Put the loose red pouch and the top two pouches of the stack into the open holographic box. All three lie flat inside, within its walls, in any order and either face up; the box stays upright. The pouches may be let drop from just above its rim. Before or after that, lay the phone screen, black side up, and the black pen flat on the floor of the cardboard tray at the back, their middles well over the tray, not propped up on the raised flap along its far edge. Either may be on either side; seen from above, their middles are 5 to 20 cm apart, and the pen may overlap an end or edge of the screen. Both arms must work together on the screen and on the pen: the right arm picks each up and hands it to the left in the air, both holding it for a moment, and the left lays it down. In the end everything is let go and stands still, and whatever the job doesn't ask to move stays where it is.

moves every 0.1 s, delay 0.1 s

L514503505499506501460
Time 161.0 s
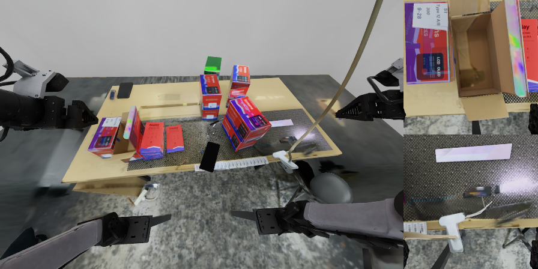C557 R618564310496588547600502506094 L413564301496588547600501506094

L528505509498511502460
L539508514497516503460
L541509516497516504467
L536508516498514504476
L536506517499514505492
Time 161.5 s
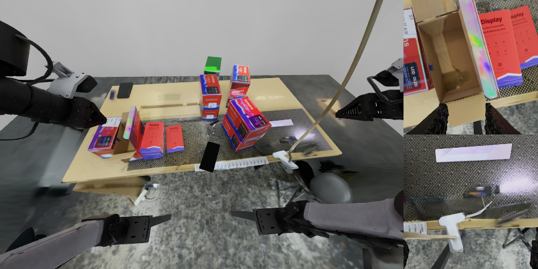C557 R618564310496588547600502506094 L426567304504590544599502486027

L536504517500514505500
L536502518501514505500
L537500519501515504500
L537498520502515504500
L537499519502516504500
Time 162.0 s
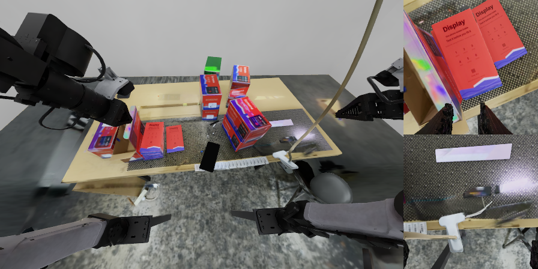C557 R618564310496588547600502506094 L441572309508592538594505467023

L538502518501518505500
L539503517501519505500
L534503516501518505500
L532509512501520507500
L531514510500522509500
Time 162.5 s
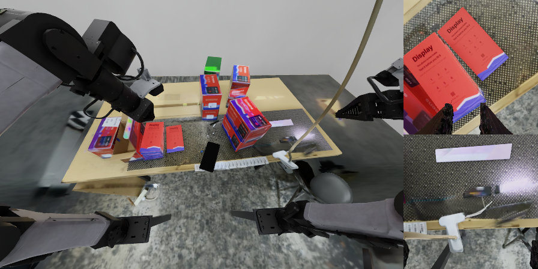C557 R618564310496588547600502506094 L457575315512594532583508445023

L526523505500524511500
L521529502500525513500
L511536497501525514500
L506541494500526516500
L502529497501519512500
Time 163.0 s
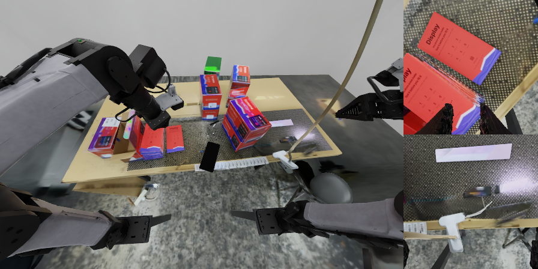C557 R618564310496588547600502506094 L466587314508596525563515423023

L502524497503519511500
L503526497503520512500
L501522495502517510500
L502522495502517510500
L501526496503518510500
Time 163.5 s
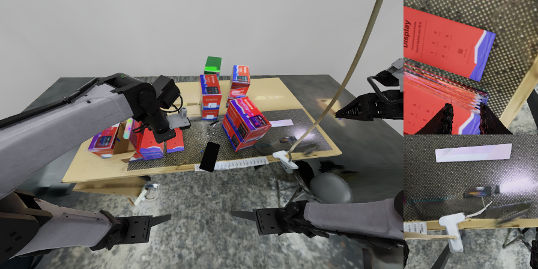C557 R618564310496588547600502506094 L467601311500598521541519411023

L501525495502516510500
L501528497502513507500
L501530502504509505500
L500538501503507504500
L501530502503506503500
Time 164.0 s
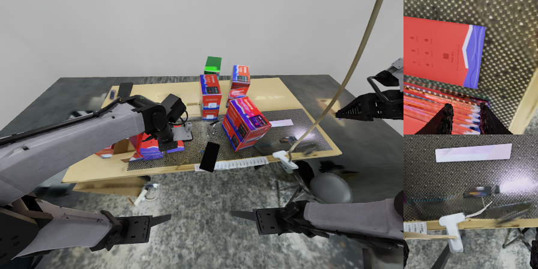C557 R618564310496588547600502506094 L466614308494598521526522406023

L502526504503505503500
L501524505503504503500
L499527502501503504500
L497525501500503505500
L498521501500503504500
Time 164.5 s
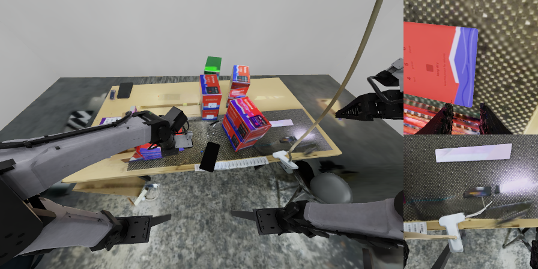C557 R618564310496588547600502506094 L466624308493597523523524406023

L498517501500502504500
L498515500500502504500
L498511499500502504500
L501504499500502501500
L504497499499501498500
